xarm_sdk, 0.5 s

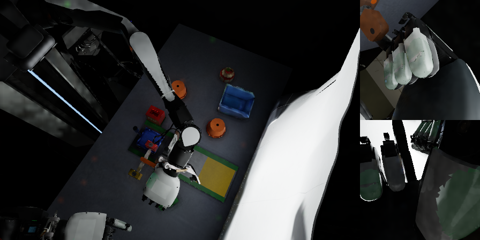R 425 -265 174, 10 42 -90, -91 -34 -25, 95, tips 29 132 73, 30 10 82, 22 75 8, 38 73 -4, 53 71 -16. L 465 -99 117, -58 -14 -80, 14 -99 7, 38, tips 26 -105 80, 26 -41 82, 19 -74 16, 36 -73 4, 52 -73 -8. Camera 571 -108 850, -18 32 -93, 87 49 0
right.set_servo_cartesian([424.5, -264.8, 173.9, -164.2, 20.3, -64.1])
right.set_gripper_position(850)
right.move_thumb(29.1, 131.8, 73.4)
right.move_index(29.9, 10.4, 82.2)
right.move_middle(21.8, 75.0, 8.3)
right.move_ring(38.1, 72.7, -4.3)
right.move_little(53.3, 70.7, -16.2)
left.set_servo_cartesian([465.3, -99.5, 117.0, 175.2, 36.5, 5.4])
left.set_gripper_position(339)
left.move_thumb(26.4, -104.8, 79.6)
left.move_index(25.9, -41.0, 82.2)
left.move_middle(19.0, -73.7, 16.0)
left.move_ring(35.5, -73.3, 4.2)
left.move_little(51.6, -73.1, -7.6)

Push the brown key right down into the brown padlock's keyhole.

left.set_servo_cartesian([455.6, -73.4, 141.0, 175.0, 28.8, -2.7])
left.set_gripper_position(308)
left.move_thumb(26.5, -104.6, 79.5)
left.move_index(26.0, -41.9, 81.9)
